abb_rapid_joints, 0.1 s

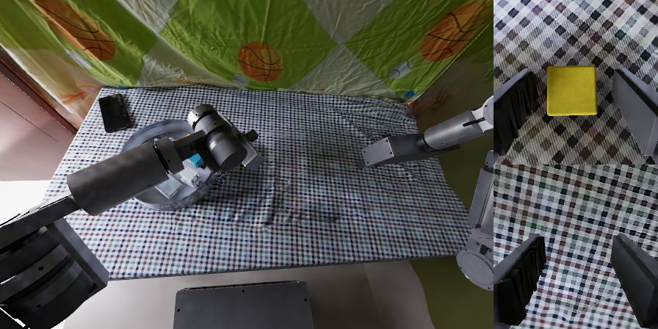R joints 130 -72 -90 -93 8 123 5, 511 -358 98, 21 2 -98, 11 -99 0, 44. L joints 33 98 -27 -37 -41 57 -4, 606 -25 20, 28 -41 -87, -82 -57 0, 51. Camera 265 51 580, 46 -9 -88, -6 -100 7
T_ROB_R: MoveAbsJ [130.5,-72.0,-90.1,-92.5,7.9,122.8,5.0], vmax, fine, tool0;
T_ROB_R: g_MoveTo 43.5;
T_ROB_L: MoveAbsJ [32.8,97.9,-26.8,-37.3,-40.9,57.4,-3.9], vmax, fine, tool0;
T_ROB_L: g_MoveTo 51.4;

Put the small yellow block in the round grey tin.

T_ROB_R: g_MoveTo 42.5;
T_ROB_L: MoveAbsJ [32.7,97.5,-25.5,-37.1,-41.8,56.7,-4.1], vmax, fine, tool0;
T_ROB_L: g_MoveTo 45.4;
